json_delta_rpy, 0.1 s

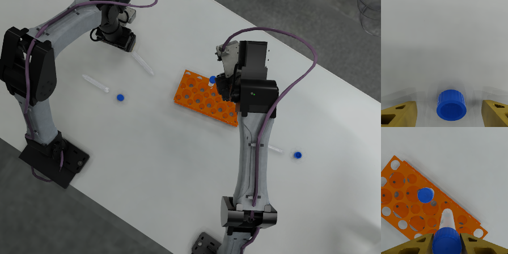R 433 -30 182, 23 30 -93, 79 -62 0, 20. L 386 339 17, -3 0 -100, 19 -98 0, 51. Camera 211 -50 971, 8 5 -100, 55 -84 0

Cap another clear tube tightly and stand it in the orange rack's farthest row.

{"right": {"grip": 0.09}, "left": {"position": {"x": -0.8, "y": -0.1, "z": 0.3}, "grip": 0.55}}
